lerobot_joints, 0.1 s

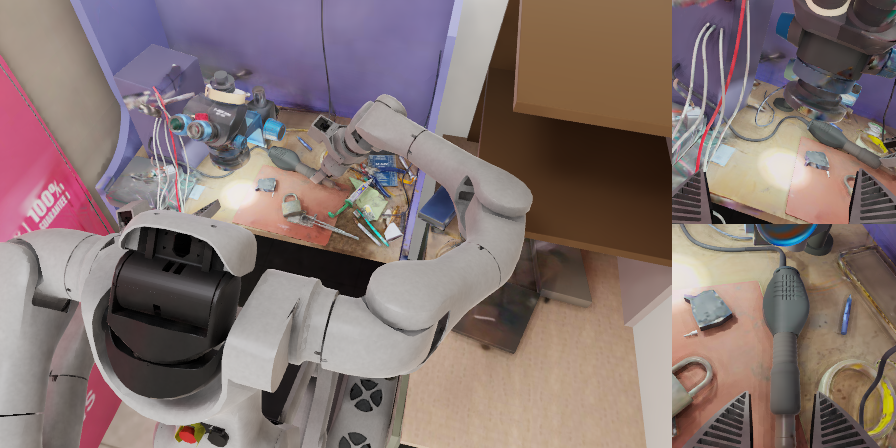R joints 2 -35 -81 -96 51 -56 18, 603 44 66, 31 43 -85, 93 -33 17, 52. L joints 142 -18 -10 -167 -17 32 -10, 344 272 146, 91 3 -41, 17 -94 30, 119. Camera -215 -220 993, 57 16 -80, 26 -96 0
{"right_j1.pos": 2.3, "right_j2.pos": -35.2, "right_j3.pos": -80.7, "right_j4.pos": -96.1, "right_j5.pos": 50.6, "right_j6.pos": -56.4, "right_j7.pos": 17.9, "right_grip.pos": 43, "left_j1.pos": 141.6, "left_j2.pos": -18.0, "left_j3.pos": -10.0, "left_j4.pos": -166.7, "left_j5.pos": -16.7, "left_j6.pos": 31.9, "left_j7.pos": -10.3, "left_grip.pos": 99}

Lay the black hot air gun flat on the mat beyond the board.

{"right_j1.pos": 2.2, "right_j2.pos": -30.8, "right_j3.pos": -80.8, "right_j4.pos": -90.9, "right_j5.pos": 49.5, "right_j6.pos": -55.3, "right_j7.pos": 18.0, "right_grip.pos": 44, "left_j1.pos": 141.6, "left_j2.pos": -18.0, "left_j3.pos": -10.0, "left_j4.pos": -166.7, "left_j5.pos": -16.7, "left_j6.pos": 31.9, "left_j7.pos": -10.3, "left_grip.pos": 99}
